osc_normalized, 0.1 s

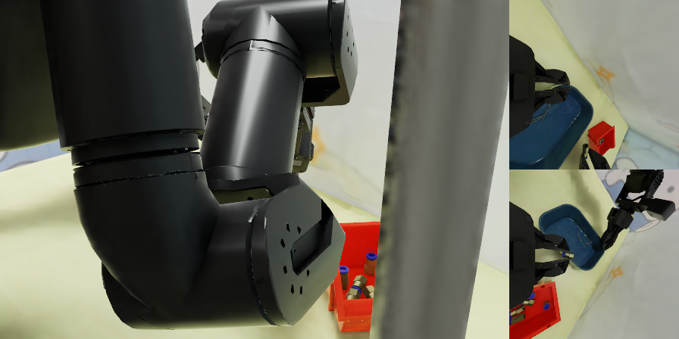R 321 -39 112, 37 53 -76, 73 -68 -12, 18. L 416 117 59, 46 -55 -70, -71 -70 8, 6. Camera -210 -628 498, 60 69 -41, 76 -65 0

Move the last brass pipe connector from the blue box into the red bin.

[0.027, -0.186, -0.015, 0.012, 0.069, -0.055, 1.00, 0.000, 0.000, 0.000, 0.000, 0.000, 0.000, 0.97]
